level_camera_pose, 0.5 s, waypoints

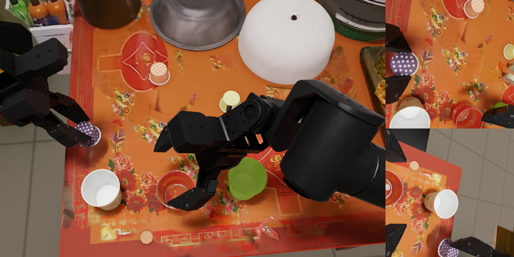R -52 656 196, -61 77 -16, -27 -2 96, 95. L -222 677 303, 39 92 2, 22 -8 -97, 39. Camera 782, 0 91 41, 100 0 0
R487664299439577484473498596095 L445669326539592502522492403039

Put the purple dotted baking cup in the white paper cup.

R526661299439578484473498596095 L457661299514599500510499400033
